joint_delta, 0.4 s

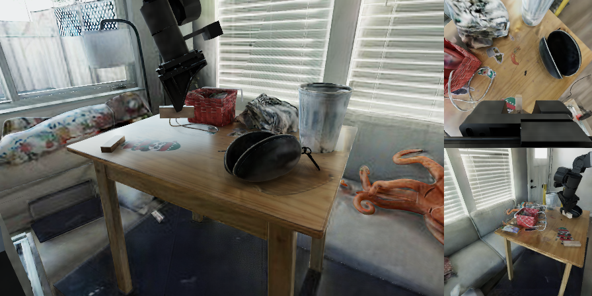R joints 7 113 98 -59 15 35, 408 34 106, 29 -22 -93, -50 -86 5, 12. Camera 105 -440 244, 62 67 -40, 73 -68 -1

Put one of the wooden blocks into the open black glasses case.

R418471497541444346488
